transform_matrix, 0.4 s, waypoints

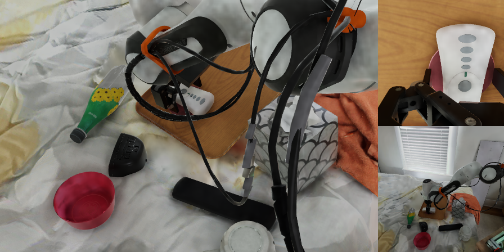R 587 470 0, 2 -2 -100, -86 51 -3, 80. Camera -122 205 862, 57 23 -79, 13 -97 -18
matrix: -0.510 -0.860 0.023 0.587 -0.860 0.509 -0.020 0.470 0.005 -0.030 -1.000 0.000; gripper: 0.080

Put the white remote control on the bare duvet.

matrix: -0.508 -0.861 0.019 0.587 -0.861 0.508 -0.016 0.470 0.004 -0.024 -1.000 0.000
